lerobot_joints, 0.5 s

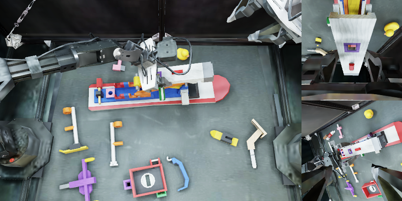R joints -46 -18 -5 12 79 69, 216 -177 388, 26 51 -82, -29 -77 -57, 60. L joints 30 14 8 -27 34 43, 215 -20 149, 6 -65 -76, 100 8 1, 51. Camera -127 -7 849, 35 5 -94, 3 -100 -4
{"right_j1.pos": -46.0, "right_j2.pos": -18.4, "right_j3.pos": -4.6, "right_j4.pos": 11.9, "right_j5.pos": 78.7, "right_j6.pos": 68.6, "right_grip.pos": 99, "left_j1.pos": 29.6, "left_j2.pos": 13.5, "left_j3.pos": 7.7, "left_j4.pos": -27.5, "left_j5.pos": 33.9, "left_j6.pos": 42.8, "left_grip.pos": 83}

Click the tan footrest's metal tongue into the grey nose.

{"right_j1.pos": -52.4, "right_j2.pos": -20.7, "right_j3.pos": -4.3, "right_j4.pos": 6.1, "right_j5.pos": 91.4, "right_j6.pos": 71.4, "right_grip.pos": 100, "left_j1.pos": 30.0, "left_j2.pos": 13.1, "left_j3.pos": 8.6, "left_j4.pos": -27.3, "left_j5.pos": 32.8, "left_j6.pos": 42.6, "left_grip.pos": 16}
